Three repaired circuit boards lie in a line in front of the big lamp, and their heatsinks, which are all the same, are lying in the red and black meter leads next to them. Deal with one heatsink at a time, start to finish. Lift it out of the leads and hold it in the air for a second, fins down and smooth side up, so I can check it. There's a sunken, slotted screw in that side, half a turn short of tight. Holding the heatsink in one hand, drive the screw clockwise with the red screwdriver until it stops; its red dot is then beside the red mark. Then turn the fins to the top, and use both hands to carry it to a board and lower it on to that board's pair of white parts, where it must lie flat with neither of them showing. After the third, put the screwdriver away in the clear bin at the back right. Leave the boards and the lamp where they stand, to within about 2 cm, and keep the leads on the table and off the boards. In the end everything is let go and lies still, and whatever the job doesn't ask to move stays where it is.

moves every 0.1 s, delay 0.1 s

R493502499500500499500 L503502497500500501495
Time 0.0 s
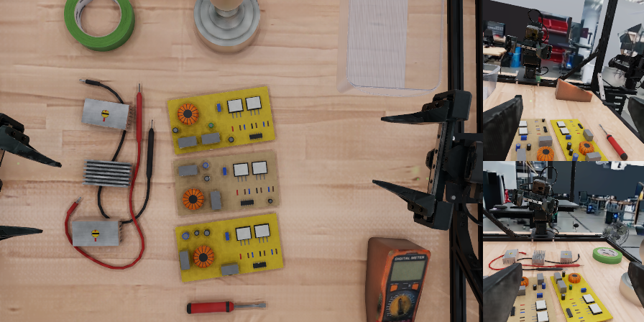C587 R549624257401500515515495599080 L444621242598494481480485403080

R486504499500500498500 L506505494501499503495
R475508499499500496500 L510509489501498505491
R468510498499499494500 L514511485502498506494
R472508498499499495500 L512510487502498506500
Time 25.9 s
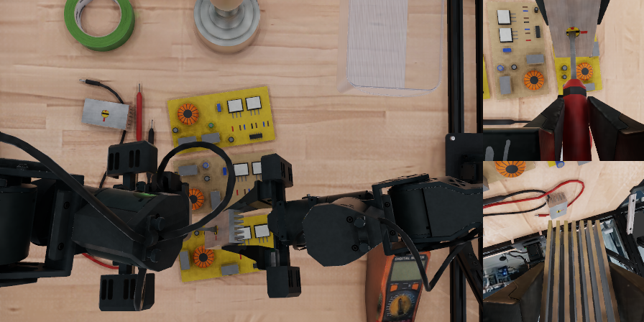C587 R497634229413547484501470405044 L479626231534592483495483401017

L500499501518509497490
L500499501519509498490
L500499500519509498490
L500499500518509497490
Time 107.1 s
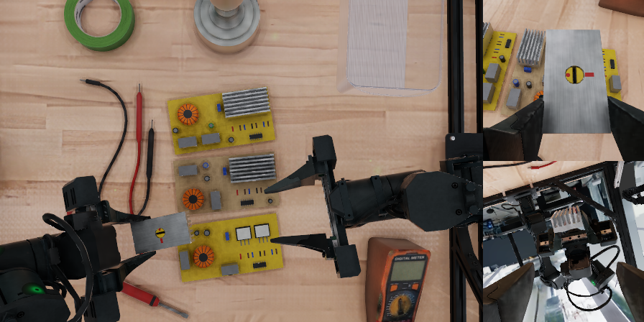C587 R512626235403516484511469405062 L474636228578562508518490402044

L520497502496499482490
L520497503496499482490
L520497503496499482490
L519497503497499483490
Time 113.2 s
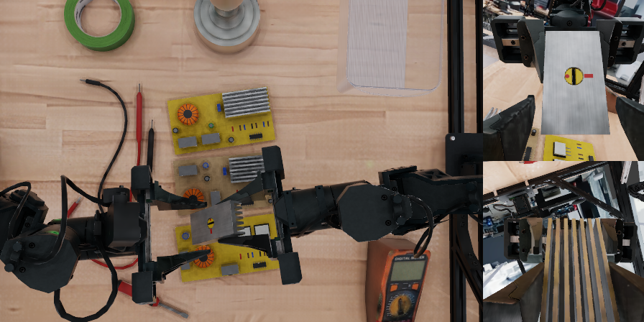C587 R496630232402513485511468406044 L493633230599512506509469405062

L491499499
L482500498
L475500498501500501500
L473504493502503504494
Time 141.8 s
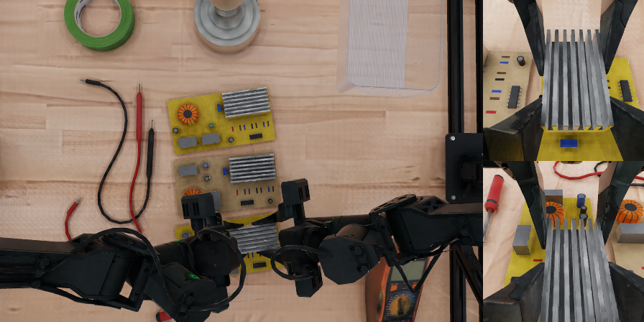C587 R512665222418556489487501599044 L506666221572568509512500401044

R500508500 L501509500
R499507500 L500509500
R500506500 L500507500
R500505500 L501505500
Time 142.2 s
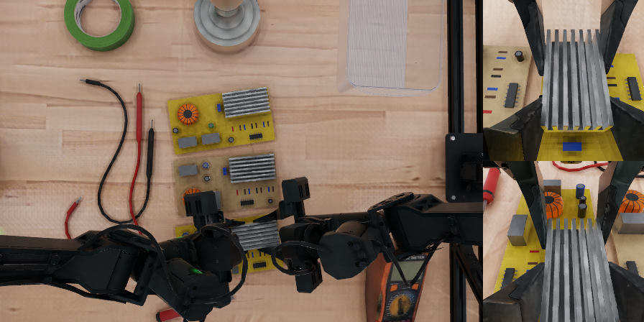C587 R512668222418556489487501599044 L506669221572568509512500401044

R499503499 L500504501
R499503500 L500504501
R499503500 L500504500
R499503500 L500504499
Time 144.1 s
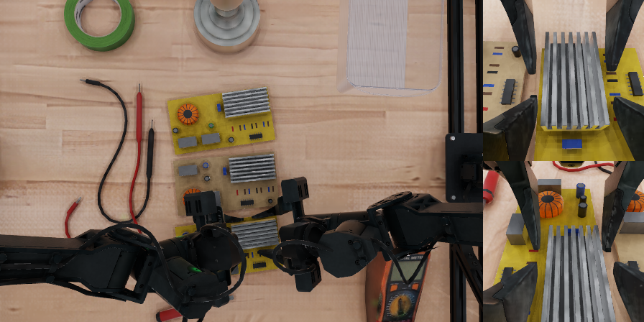C587 R512667222417555488487501599057 L506668221573568508511500401057

R502484495501499497494 L482475503
R499485491501499494494 L475477505
R498491493501499496500 L482486503
R495496490502499494495 L480488505
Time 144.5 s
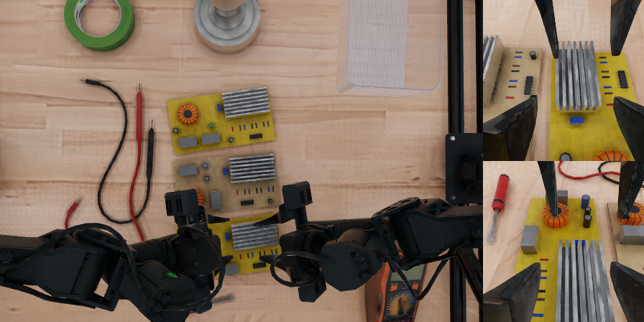C587 R512661220421560488485501599052 L498659222573568508511500401057

R492497484502498491495 L473487506
R492497483502498492500 L474487506
R491499483502498491495 L474487507
R489500480502498489495 L471485507
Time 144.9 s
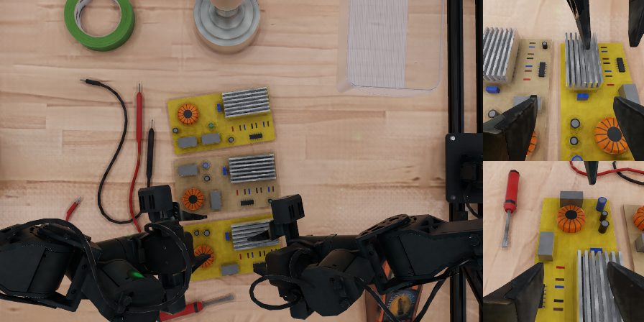C587 R508660214428568488483499599046 L488654224573568507510500401057

R490500482502498490500 L474487506
R490500482502498490495 L473487506
R489500479503498489495 L470485507
R491499482502498490500 L474487506
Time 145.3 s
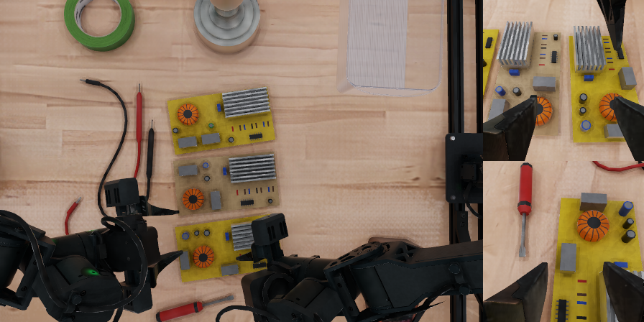C587 R503660206439578489480499598039 L477648227573568508511500401057

R491500482502498490495 L474488506
R489500482502498490495 L472487507
R491499481502498491500 L474488507
R493501486502499492500 L479489505
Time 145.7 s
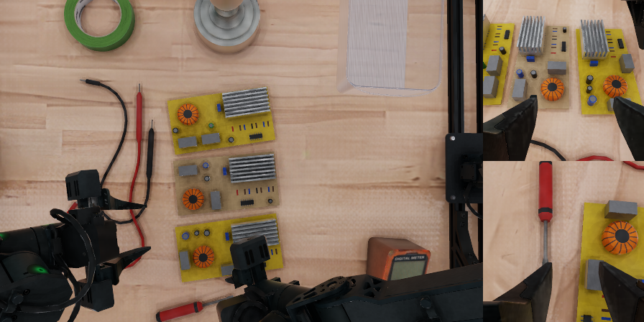C587 R500660199450586489477499597034 L467642230573568508511500401057

R494500489502499494500 L482491505
R496500491501499495500 L485493504
R496499493501499496500 L488494503
R498501494501499496500 L490496502
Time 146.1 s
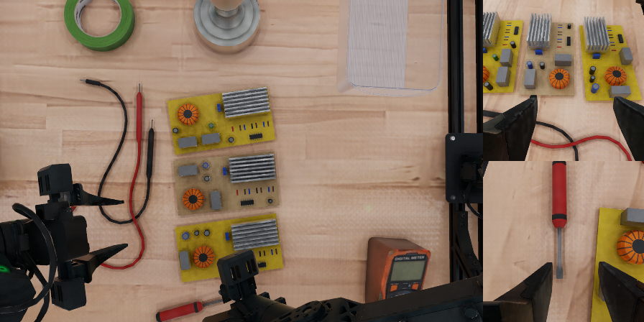C587 R497660195457590490476499597034 L461639231573568508511500401057

R499501496 L493497502
R499500496 L494498501
R499500497500500498500 L495497501
R499500497 L495497502
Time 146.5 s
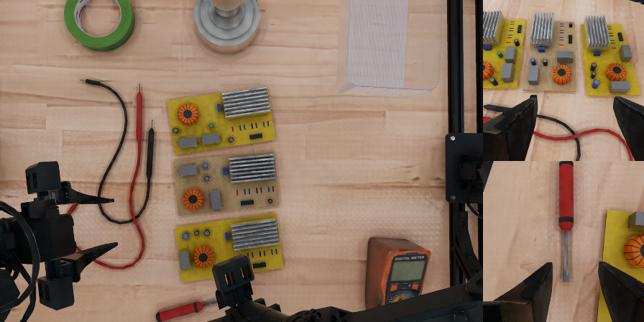C587 R497660193459591490476499597034 L458638232573568508511500401057

R499501498500500498500 L496498501
R499501497501499498500 L496498501
R499500497 L496498501
L498499501
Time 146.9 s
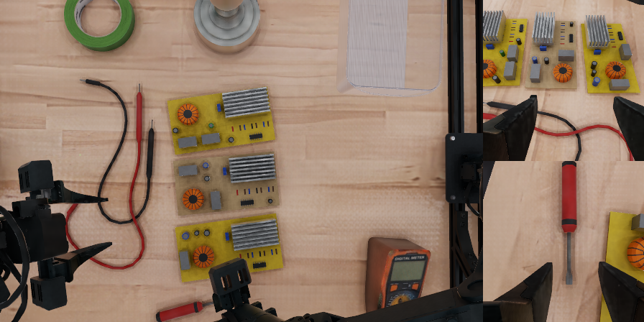C587 R496660192461592491476499597034 L456637232573568508511500401057

hold
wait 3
R493505497
R485511495
R479514494
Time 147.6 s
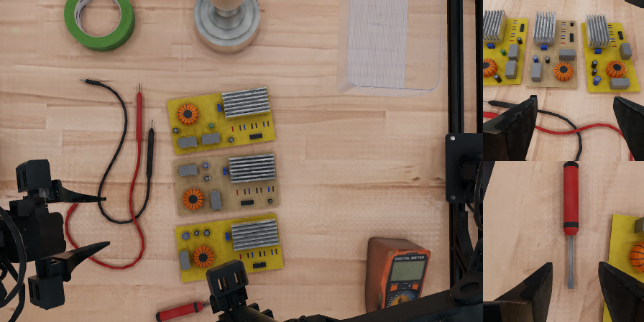C587 R493662191461592491475499597034 L456637232573568508511500401057

R479515494
R482513494
R487510495
R491510497500501500493
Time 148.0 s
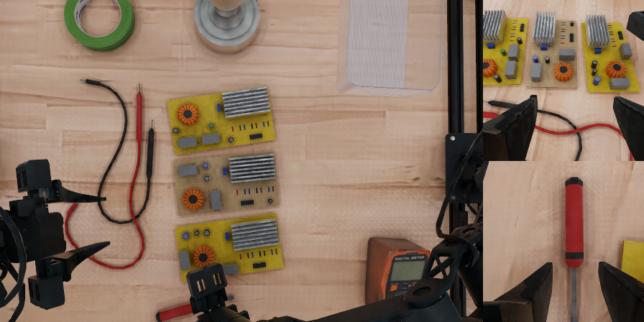C587 R486668189462592491476499597034 L456637232573568508511500401057

R493509499500501500493
R495509499
R495507499
R495504499
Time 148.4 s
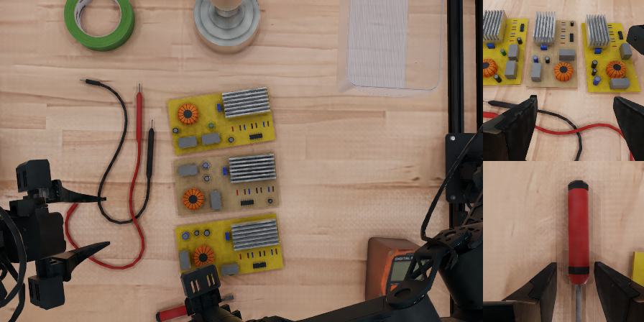C587 R484672188462592491476499597028 L456637232573568508511500401057

R497504499
R498503499
R498504500
R498504500
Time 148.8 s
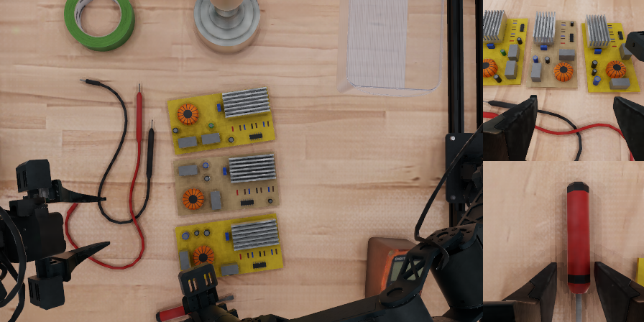C587 R483673188462592491476499597028 L456637232573568508511500401057

R498503500
R499502500500500500472
R500501500500500500472
R500499501500500500484
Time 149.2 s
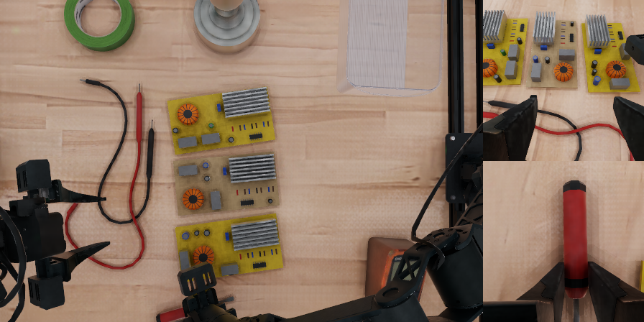C587 R483674188462592491476499597017 L456637232573568508511500401057

R500500500500500500484
R500500500500500500484
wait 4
R500494500
R500489500
R503479504500501500490
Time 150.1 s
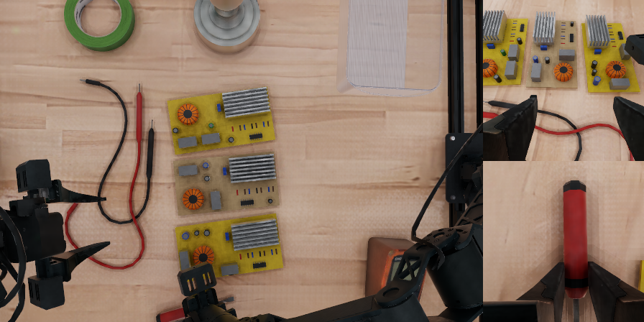C587 R483673188462592491476499597017 L456637232573568508511500401057

R506472508500503500490
R512475518499507499490
R517481525498509498490
R514489522498508498490
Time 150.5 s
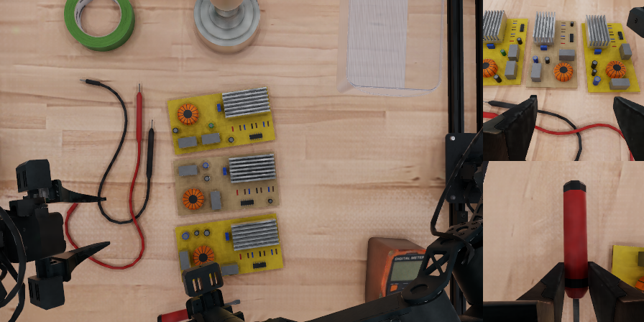C587 R487663194463593493483501599017 L456637232573568508511500401057

R514491521499508498490
R518490525498510498490
R519491526498510498490
R518491528498511498490
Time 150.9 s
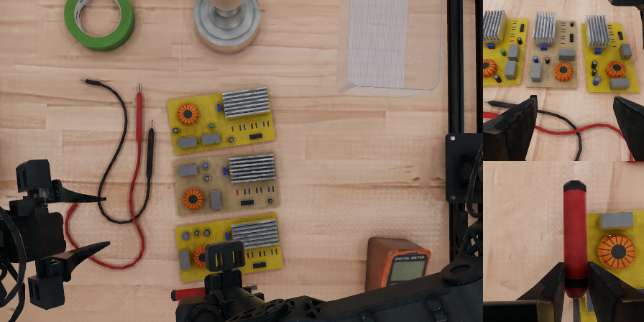C587 R494659204465593496497504600017 L456637232573568508511500401057

R518490528498511498490
R518490526498510499490
R518491527499510498490
R520490528499511498490
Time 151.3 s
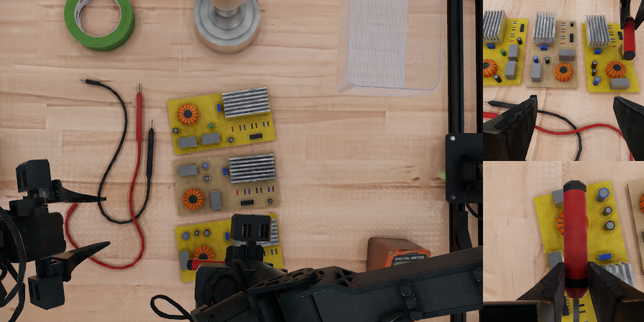C587 R501655214466594498511506599017 L456637232573568508511500401057

R518491527498510498490
R519491527498511498490
R520490528498511498490
R518491527499510498490
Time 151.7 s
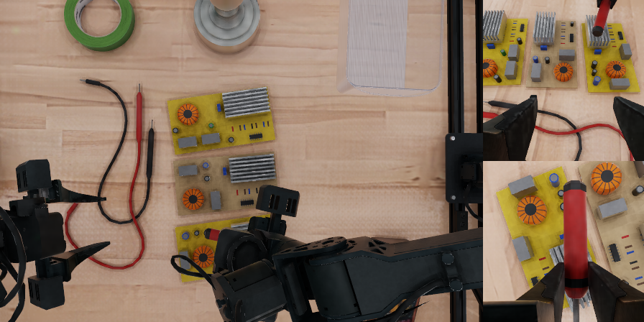C587 R509650225469595502526507596017 L456637232573568508511500401057

R518491527498510498490
R520491528498511498490
R519491526498511498490
R518491526499510498490
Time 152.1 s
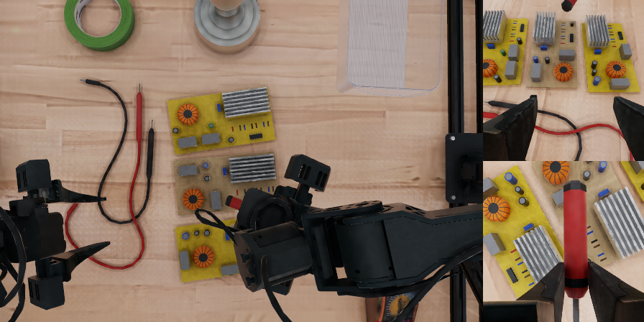C587 R516647236471596504541508591017 L456637232573568508511500401057

R520491528498510498490
R519492527498510498490
R518491527499511498490
R519490527499511498490
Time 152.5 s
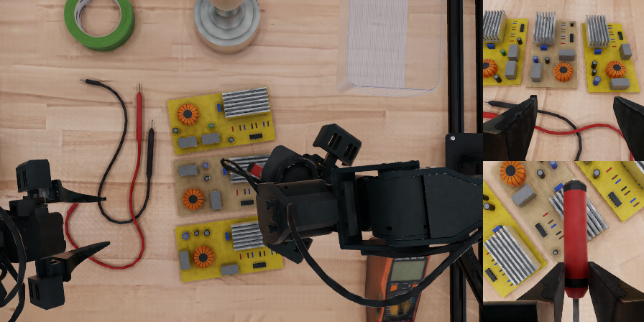C587 R523643246475597506553509584017 L456637232573568508511500401057

R519491526498510498490
R519491527498510499490
R520490527498511498490
R518491526499510498490
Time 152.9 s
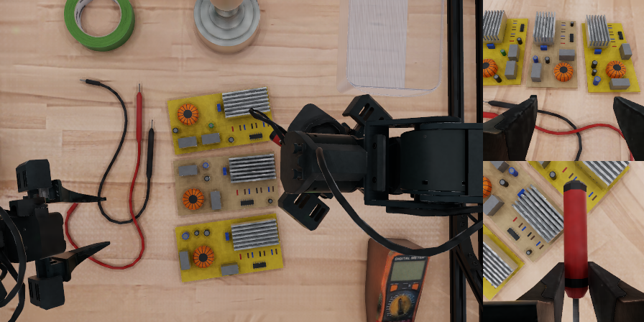C587 R531639257478597507565510575017 L456637232573568508511500401057

R518492526499511498490
R520492528498512498490
R519493526498511498490
R518495526498511498490
